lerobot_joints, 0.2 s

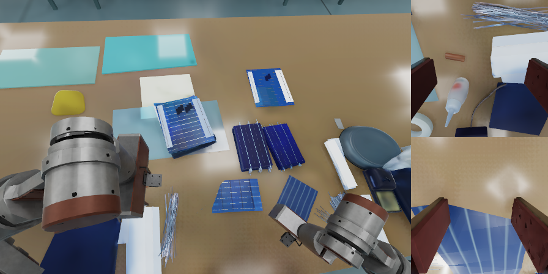R joints 128 -85 -137 -100 20 122 -87, 328 -171 17, 17 -16 -97, 68 74 0, 50. L joints -129 -76 148 -117 -47 119 13, 420 249 168, 1 -1 -100, -100 0 -1, 71. Camera 311 125 676, 44 -6 -89, -4 -100 5
{"right_j1.pos": 128.5, "right_j2.pos": -85.5, "right_j3.pos": -137.2, "right_j4.pos": -100.0, "right_j5.pos": 19.6, "right_j6.pos": 121.7, "right_j7.pos": -87.1, "right_grip.pos": 59, "left_j1.pos": -129.2, "left_j2.pos": -76.1, "left_j3.pos": 148.2, "left_j4.pos": -117.3, "left_j5.pos": -46.6, "left_j6.pos": 119.3, "left_j7.pos": 13.2, "left_grip.pos": 84}

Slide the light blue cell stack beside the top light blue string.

{"right_j1.pos": 128.3, "right_j2.pos": -85.7, "right_j3.pos": -137.3, "right_j4.pos": -99.9, "right_j5.pos": 19.3, "right_j6.pos": 121.7, "right_j7.pos": -86.8, "right_grip.pos": 59, "left_j1.pos": -129.2, "left_j2.pos": -76.1, "left_j3.pos": 148.2, "left_j4.pos": -117.3, "left_j5.pos": -46.6, "left_j6.pos": 119.3, "left_j7.pos": 13.2, "left_grip.pos": 83}
